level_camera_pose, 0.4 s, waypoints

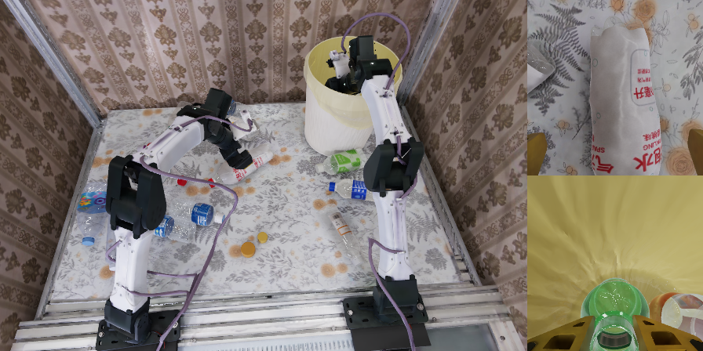R 206 679 753, -24 77 59, 93 1 37, 23. L -87 753 583, 40 87 28, 47 7 -88, 92. Camera 860, -2 84 54, 100 2 0
R552670438476577559593501537023 L478688396540587528547507412092

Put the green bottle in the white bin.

R553675438478580556594502534000 L479689397537588529548509412093
